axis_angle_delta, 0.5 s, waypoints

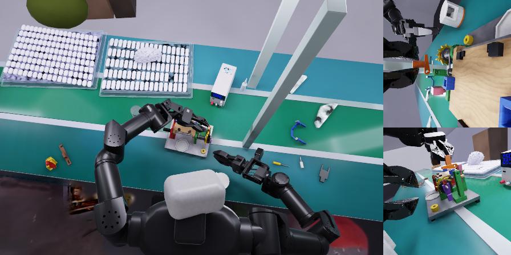R 354 -110 128, 42 80 -42, -41 -24 -88, 23. L 481 -61 180, -21 -84 -50, 98 -19 -9, 15. Camera 49 -5 1389, 34 2 -94, 5 -100 0

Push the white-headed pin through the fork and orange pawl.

right position: -7.3 -17.3 -1.3; rotation: -0.78 -0.03 0.62 54.3; gripper: 2.3
left position: 0.0 0.0 0.0; gripper: 0.0
